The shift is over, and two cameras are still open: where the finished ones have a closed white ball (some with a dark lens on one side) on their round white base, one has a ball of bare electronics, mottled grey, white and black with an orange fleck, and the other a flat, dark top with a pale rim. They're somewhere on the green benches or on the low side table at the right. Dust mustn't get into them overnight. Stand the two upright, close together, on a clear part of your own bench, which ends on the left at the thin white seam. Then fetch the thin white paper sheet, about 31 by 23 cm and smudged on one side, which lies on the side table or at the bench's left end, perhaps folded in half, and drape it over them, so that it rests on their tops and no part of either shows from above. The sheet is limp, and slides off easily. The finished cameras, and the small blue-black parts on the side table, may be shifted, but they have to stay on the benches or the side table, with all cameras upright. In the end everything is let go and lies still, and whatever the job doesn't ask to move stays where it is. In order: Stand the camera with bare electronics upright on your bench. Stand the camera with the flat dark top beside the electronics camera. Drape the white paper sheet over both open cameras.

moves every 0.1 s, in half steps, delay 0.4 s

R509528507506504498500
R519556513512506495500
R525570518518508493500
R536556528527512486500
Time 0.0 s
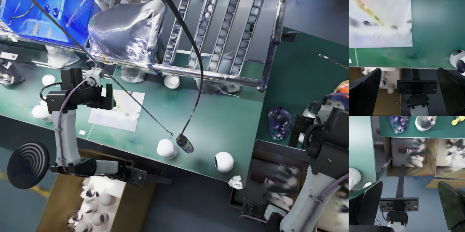C568 R566711288515587547596498472087 L376713339512588545597500474087

R541546539535512484500
R541544543537512484500
R543546545537514484500
R545544547537514484500
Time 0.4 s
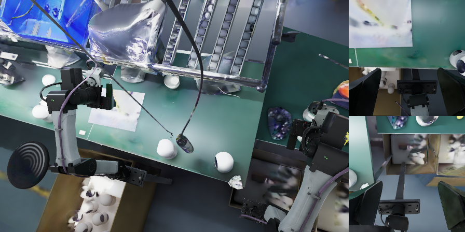C568 R567723288515588545595499470087 L376713339512588545597500474087

R545542547537514484500
R547540547537514484500
R547540547539516481500
R547536545537516482500
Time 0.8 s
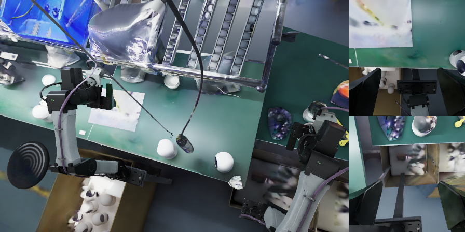C568 R570735290520584551594498466087 L376713339512588545597500474087

R551534545539516481500
R555532547539516479500
R555534545537516480500
R553538547537516482500
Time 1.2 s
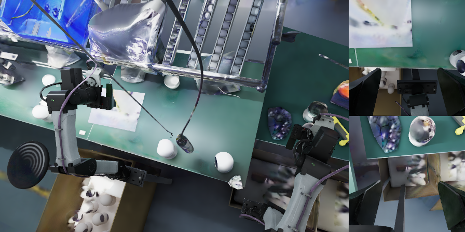C568 R574751294526577558592499461087 L376713339512588545597500474087

R553542547535516482500
R553538543533516482500
R545512539531514484500
R544498537531514484500
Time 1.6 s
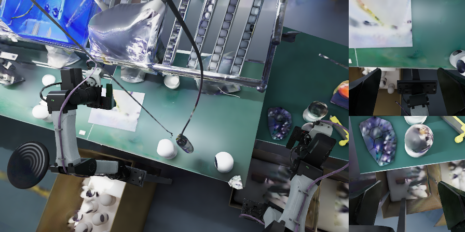C568 R579763297532569564590499456087 L376713339512588545597500474087

R542492535529512484500
R538504528523512486500
R531506520519512489500
R529500518519510489500
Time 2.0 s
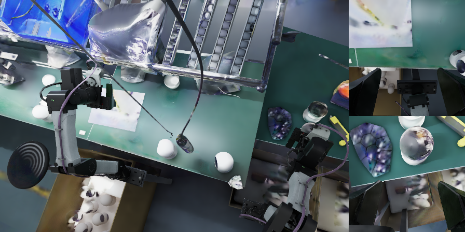C568 R582774300537563568588499452087 L376713339512588545597500474087

R527494516517510491500
R525494514517510491500
R523496513516510493500
R523500509514510493500
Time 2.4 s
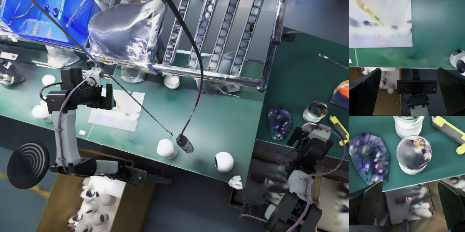C568 R585778302541558570587500450087 L376713339512588545597500474087

R521498509512508493500
R520494507512508493500
R516490505510508495500
R516488503508508495500
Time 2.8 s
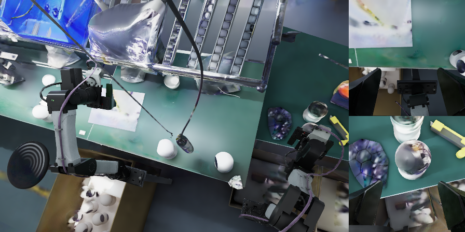C568 R586780304544553572586500448087 L376713339512588545597500474087

R514490501508508495500
R514490501506506498500
R512492501506506498500
R510494499504506498500
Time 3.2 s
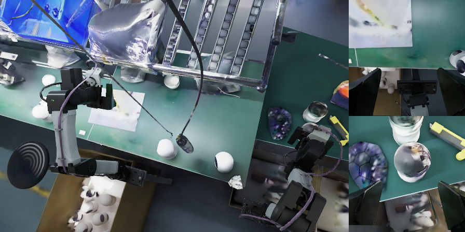C568 R587781305545552573585500448087 L376713339512588545597500474087

R506496502
hold
hold
hold
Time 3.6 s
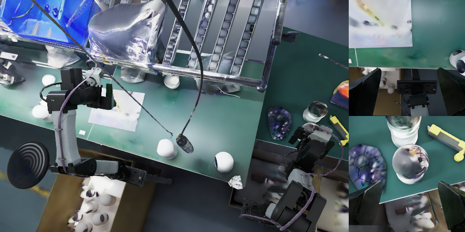C568 R588780305546550573584500446087 L376713339512588545597500474087

hold
R503530508
R505558516
R507562516
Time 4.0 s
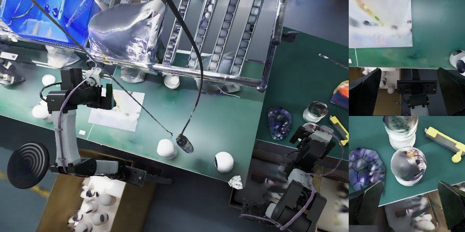C568 R589780305548549573583500445087 L376713339512588545597500474087

R514548523
R522526535510498493500
R520512535512498493500
R525502542512498493500
R527492550513498491500
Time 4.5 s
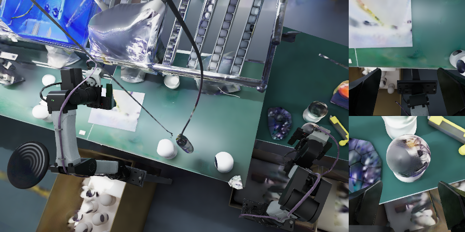C568 R589791305547554570583500444087 L376713339512588545597500474087

R529496552512498493500
R523498541508498495500
R518496533506498496500
R516494531506498496500
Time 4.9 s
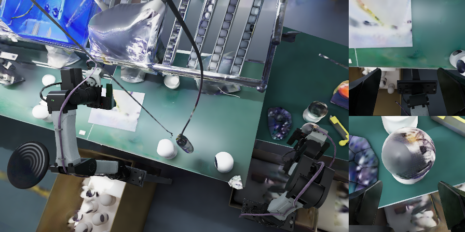C568 R591798307547553570583500444087 L376713339512588545597500474087

R516496531506498498500
R518498529
R516498529
R514498531
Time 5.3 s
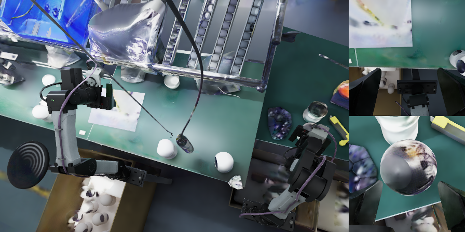C568 R593799311548551572583500444087 L376713339512588545597500474087

R512496525
R509492521
R505490518
R505490516
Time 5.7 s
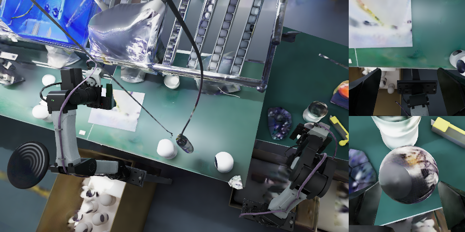C568 R595800313548550572583500444087 L376713339512588545597500474087

R505492516
R505492516
R505492514
R501496510
R498500504
R496502502
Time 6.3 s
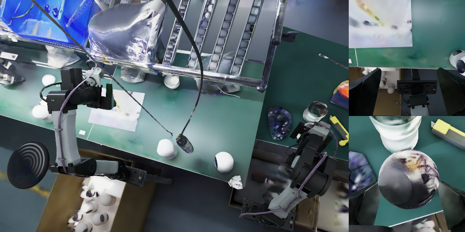C568 R596801315548550572583500444087 L376713339512588545597500474087

R498504500
hold
hold
hold
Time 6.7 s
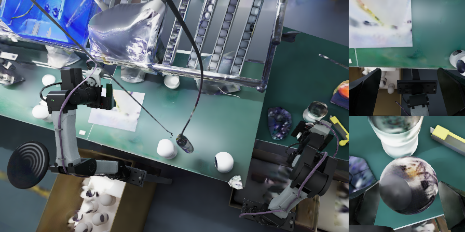C568 R597799316549548573583500444087 L376713339512588545597500474087

hold
R498500500500500500460
R498500500500500500460
R500502498498500500460
R502502496498500500460
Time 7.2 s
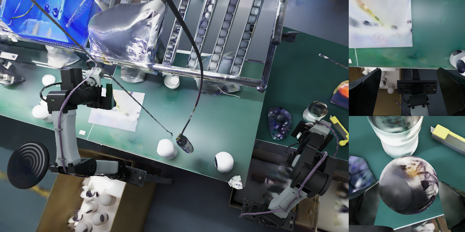C568 R597800316549549573583500444087 L376713340512588545597500474087

R502502498498500500460
hold
hold
hold
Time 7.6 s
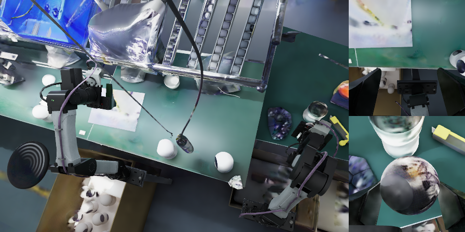C568 R596800316548548573583501445081 L376713340512588545597500474087

hold
R500466498
R498430498
R482402493500494500490
R470374496506488496490
R437372492510476493490
R401390482508464495490
R383422486504458498490
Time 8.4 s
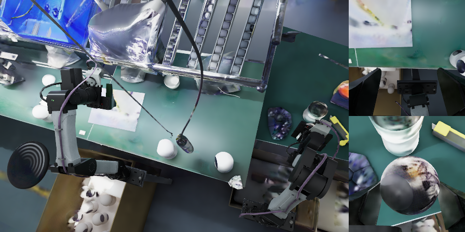C568 R596798315547553571583501445081 L376713340512588545597500474087

R387440493502458498490
R400448502504460498490
R430456503506470496490
R431454511508472495490
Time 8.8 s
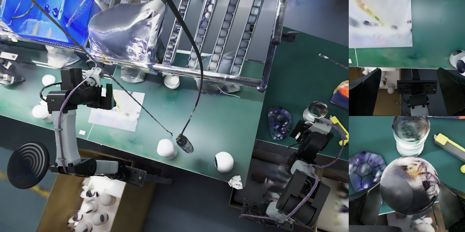C568 R587781313541550576588501452081 L376713340512588545597500474087

R425452519510472495490
R411446526512468495490
R429444525514472495490
R434440526516474495490
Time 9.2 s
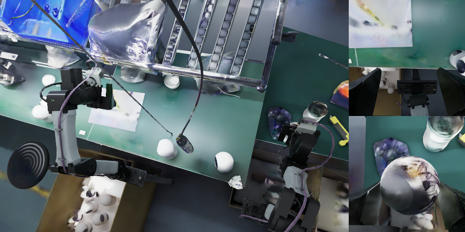C568 R573776312526553580595501468081 L376713340512588545597500474087

R432436530516474495490
R418428537518468495490
R434426538520474495490
R437420542522474495490
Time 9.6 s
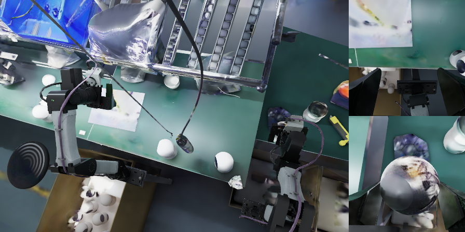C568 R561775313515555582598502481081 L376713340512588545597500474087

R431418545524474494490
R417416547522470497490
R433420542524474496490
R419418543524470502490
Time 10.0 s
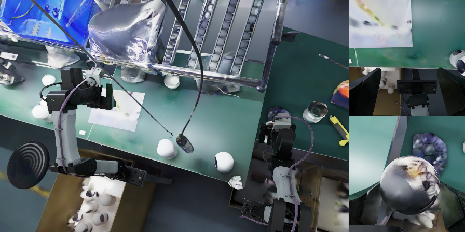C568 R549774315503557582600503494081 L376713340512588545597500474087

R393414549527464508490
R369410555527456514490
R375412552527458522490
R385418548528462528490
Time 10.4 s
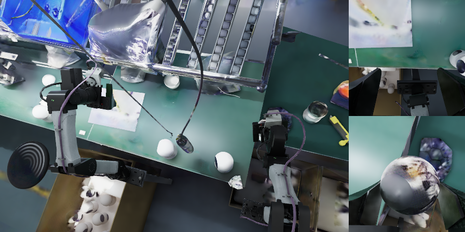C568 R544772317500559581600496502081 L376713340512588545597500474087

R396434535522466531490
R408444532519470521490
R415442542519472513490
R401438547519470509490
